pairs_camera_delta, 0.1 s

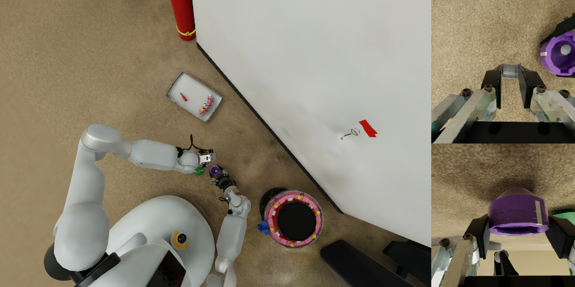R -9 152 1236, -43 -52 73, -80 60 -4, 58. L -35 82 1196, 30 1 95, 15 99 -6, 22. Camera 1267, 0 -6 -100

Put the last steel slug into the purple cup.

R: position x=+0 y=+0 z=+0 rotation rx=+0.0 ry=+0.0 rz=+0.0 grip=-13 | L: position x=+11 y=+19 z=-4 rotation rx=+0.0 ry=+1.7 rz=+4.5 grip=-22
